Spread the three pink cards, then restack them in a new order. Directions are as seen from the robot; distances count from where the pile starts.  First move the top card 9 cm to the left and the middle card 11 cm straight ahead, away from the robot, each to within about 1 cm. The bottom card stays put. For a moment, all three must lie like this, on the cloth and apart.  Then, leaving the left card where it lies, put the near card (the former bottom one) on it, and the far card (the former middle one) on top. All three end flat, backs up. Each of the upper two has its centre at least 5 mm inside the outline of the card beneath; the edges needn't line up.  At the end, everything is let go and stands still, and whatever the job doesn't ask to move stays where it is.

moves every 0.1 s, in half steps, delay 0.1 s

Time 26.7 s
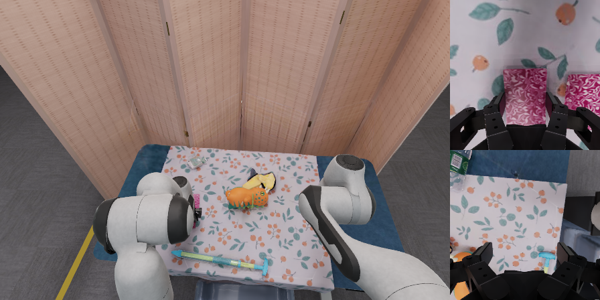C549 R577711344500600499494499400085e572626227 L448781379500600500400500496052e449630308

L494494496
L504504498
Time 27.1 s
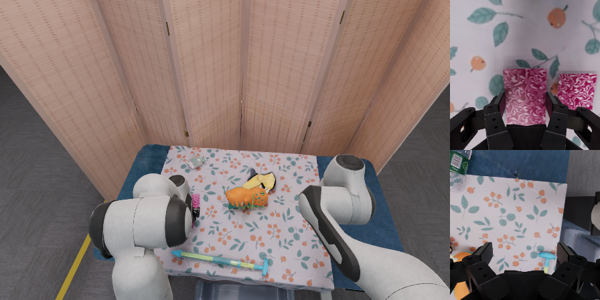C549 R577711344500600499494499400085e572626227 L446779378500600500400500497052e449628306

hold
L478488504
L454478505
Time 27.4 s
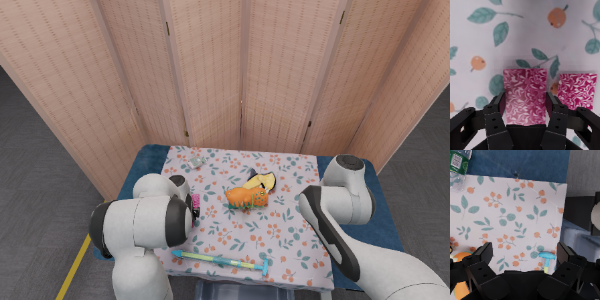C549 R577711344500600499494499400085e572626227 L446779379500600500400500497052e448628306

L420486506
L410504506
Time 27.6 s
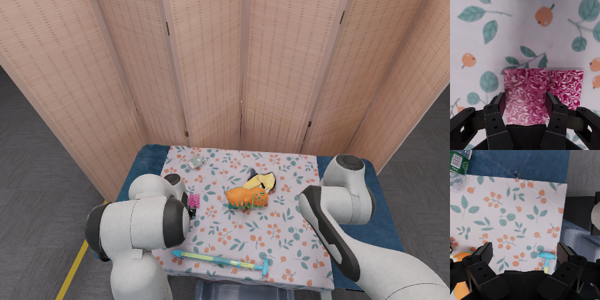C549 R577711344500600499494499400085e572626227 L438776379499600500400499496052e446628305

L432526507
L457530509
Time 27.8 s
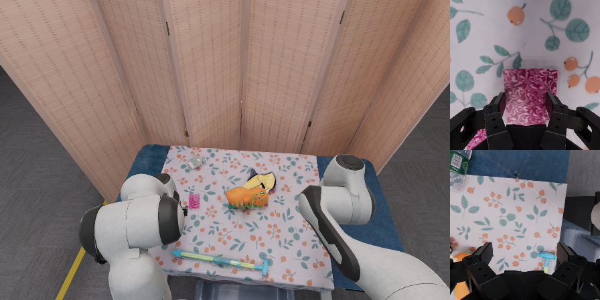C549 R577711344500600499494499400085e572626227 L430778379499600500400499496052e444628306

L488526505
L496520502
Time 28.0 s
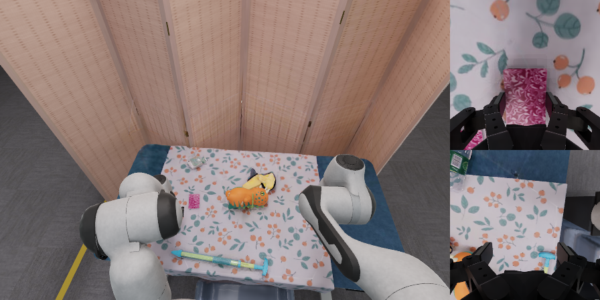C549 R577711344500600499494499400085e572626227 L427781380499600500400499497052e443630309

L502510502500500498517
L502504504500500498517
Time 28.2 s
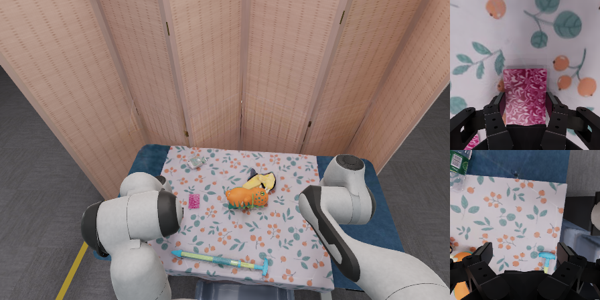C549 R577711344500600499494499400085e572626227 L427782380499600500400499497053e442631310

L500500502500500500515
L502502500500500500506
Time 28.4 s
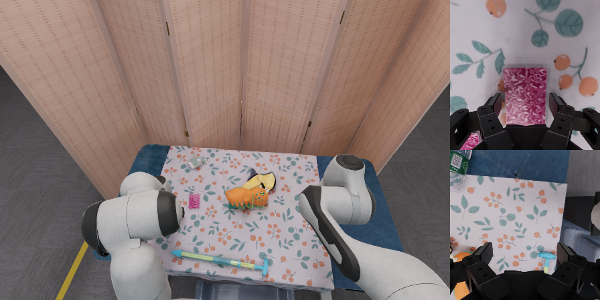C549 R577711344500600499494499400085e572626227 L427783380500600500400500497066e442631310

hold
hold
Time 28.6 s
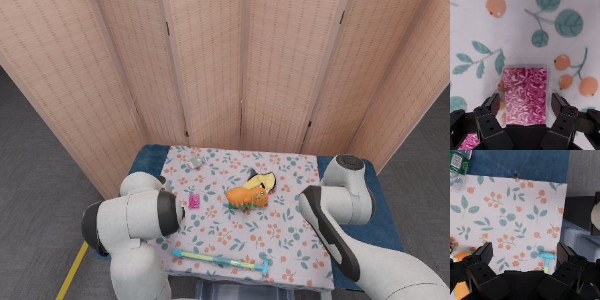C549 R577711344500600499494499400085e572626227 L427782380500600500400500497069e442631310

hold
L500488502
L500476502
L524464522
L545464543
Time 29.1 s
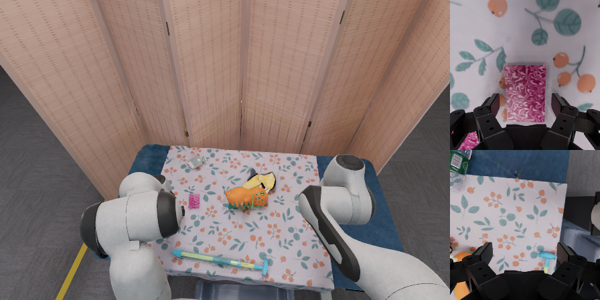C549 R577711344500600499494499400085e572626227 L427780381500600500400500497069e443630309

L573472575
L582480590
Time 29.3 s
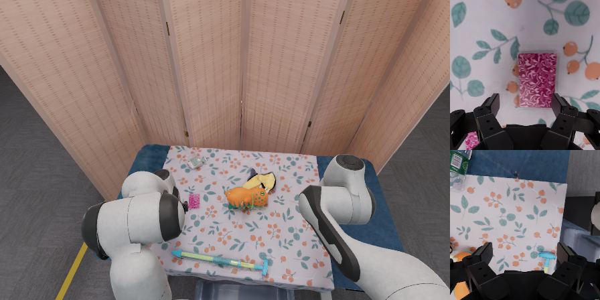C549 R577711344500600499494499400085e572626227 L434776387500600501400500497069e445630308

L576494587
L567504575
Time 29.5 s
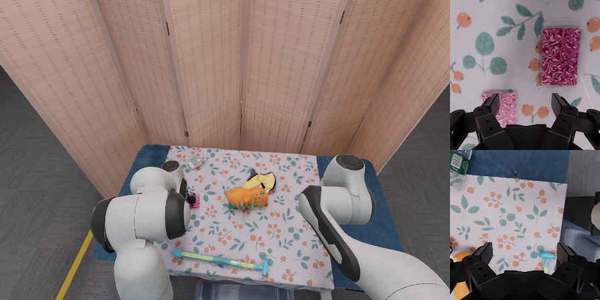C549 R577711344500600499494499400085e572626227 L443774396500600501400500497069e448632312

L542508549
L526504534
